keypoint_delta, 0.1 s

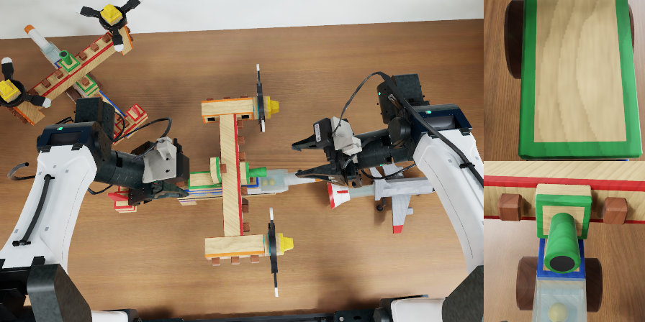R 97 638 248, -91 41 -4, -6 -3 100, 42. L -120 710 231, 71 70 4, 6 -1 -100, 32. Camera 893, -1 93 36, 100 1 0

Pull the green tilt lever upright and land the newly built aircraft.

R500506496497491502497495493 L500500500498500532502500469
